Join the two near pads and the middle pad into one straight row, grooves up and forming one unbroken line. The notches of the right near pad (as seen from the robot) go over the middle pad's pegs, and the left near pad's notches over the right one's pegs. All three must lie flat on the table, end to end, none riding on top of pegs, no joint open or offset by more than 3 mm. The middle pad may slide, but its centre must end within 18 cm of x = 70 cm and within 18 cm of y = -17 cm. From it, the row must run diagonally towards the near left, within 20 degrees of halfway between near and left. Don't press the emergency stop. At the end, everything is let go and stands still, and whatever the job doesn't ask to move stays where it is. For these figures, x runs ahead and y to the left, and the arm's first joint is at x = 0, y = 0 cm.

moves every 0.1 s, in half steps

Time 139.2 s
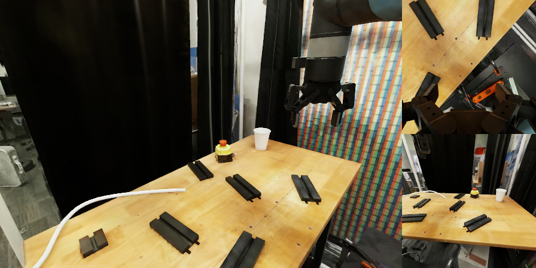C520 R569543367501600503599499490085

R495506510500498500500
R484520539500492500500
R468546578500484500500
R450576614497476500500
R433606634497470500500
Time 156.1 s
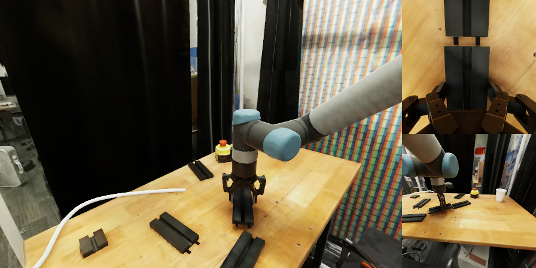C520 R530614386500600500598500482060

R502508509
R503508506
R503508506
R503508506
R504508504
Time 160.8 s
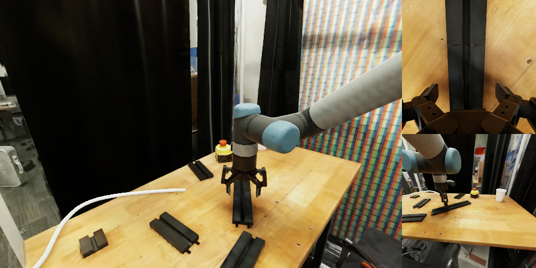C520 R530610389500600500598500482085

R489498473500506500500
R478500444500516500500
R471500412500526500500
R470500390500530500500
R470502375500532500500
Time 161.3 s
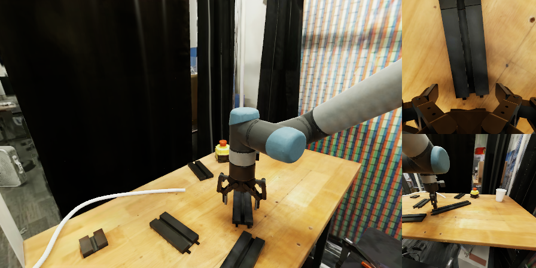C520 R525610373500600500594500467085

R475504371500534500500
R483504372500536500500
R491504381500534500500
R498506397500528500500
R499506419500522500500
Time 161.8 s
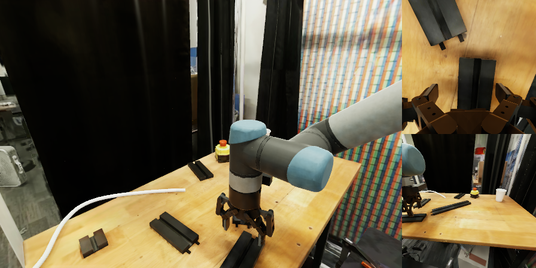C520 R522611346500600500583500444085

R501504448500514500500
R501502477500506500500
R502502493
hold
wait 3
R500506500
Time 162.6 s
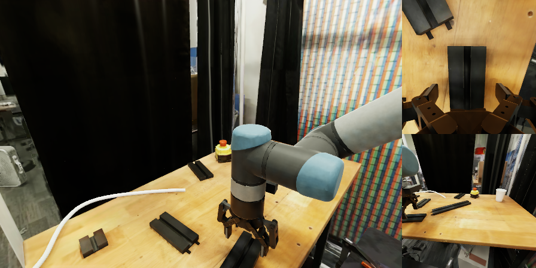C520 R522611342500600500581500441085

R500512500
R500516500
R501516499
R501514499
R501514499
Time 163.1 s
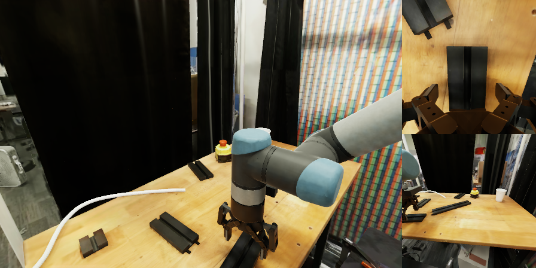C520 R522613342499600500581501441085

R499514499
R500512497
R501512499
R501510499
R500510500
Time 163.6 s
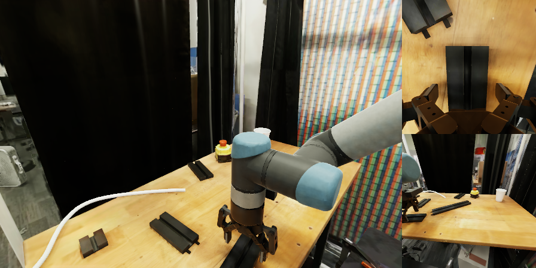C520 R522615342499600500581501441085

R501510499
R501510499
R501510499
R500510500
R500510500
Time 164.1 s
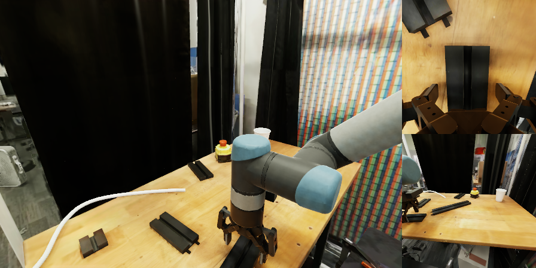C520 R522617342499600500581501441085

R501510499
R501510499
R501508499
R500504500499500499460
R501498499499500499460
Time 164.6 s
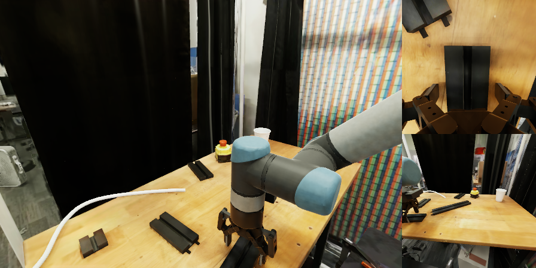C520 R522618341500600500581500441075

R501500499499500499460
R500500500500500500473
R499500501500500500480
R500500500500500500480
R500500500500500500480
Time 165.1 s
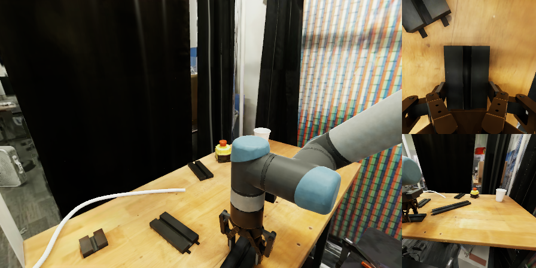C520 R522617341500600500581500441060

hold
R500488500
R500476500
R500466500
R499466501
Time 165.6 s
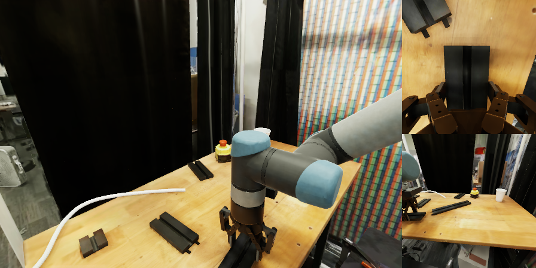C520 R522614341500600499581500441060

R499464501
R499476501
R499486501
R499496501
R499496501
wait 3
R500500503500498500490
R500502508500488500490
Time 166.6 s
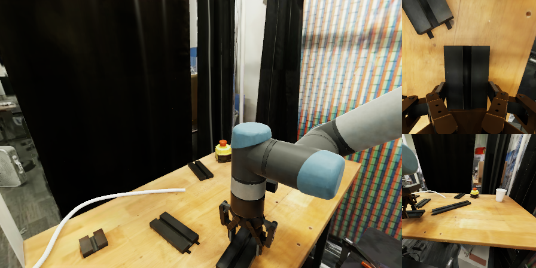C520 R522610341500600500581500441060

R499504514500474500490
R501506518500462500490
R502508523500456500490
R502510526500454500490
R502510526500458500490
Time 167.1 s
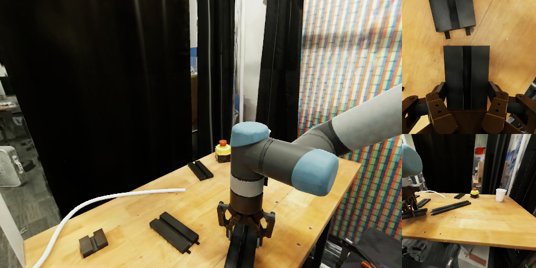C520 R522611346500600500595500469060

R502510520500464500490
R501506513500478500490
R500504506500490500490
R500504503
R501504501
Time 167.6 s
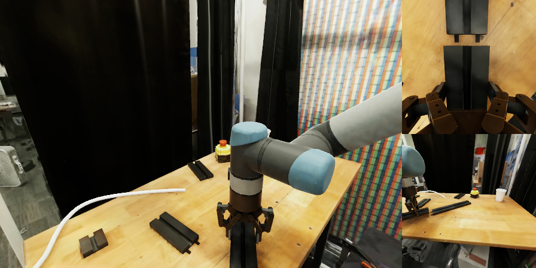C520 R523612348499600500598501482060

R501504501
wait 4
R503506503
R503510506
R502512509
R501512507
R503510506
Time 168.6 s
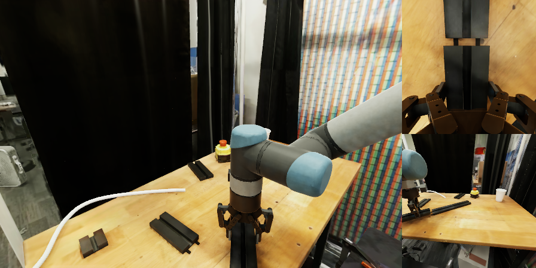C520 R523614349500600500598500482060

R503510503
R503508503
R501508504
R501508504
R503508503
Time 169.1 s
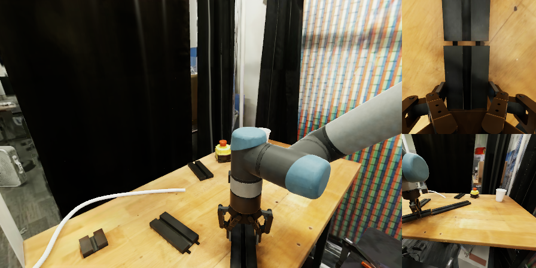C520 R523616350500600500598500482060

R501506501
R501504501
R501504501
R500504503
R500504503
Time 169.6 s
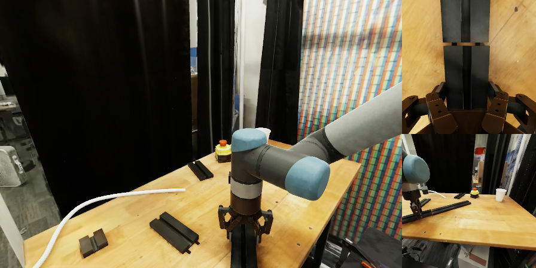C520 R524617351500600500598500482060

R500504503
R500504503
R500504503
R501504504
R501502504
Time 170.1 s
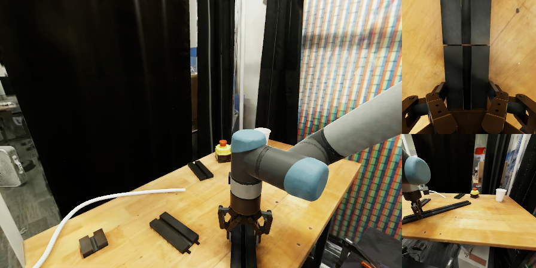C520 R524617352500600500598500482060

R501500504
R500500503
hold
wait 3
R500500500501500499525
R500500500500500500525
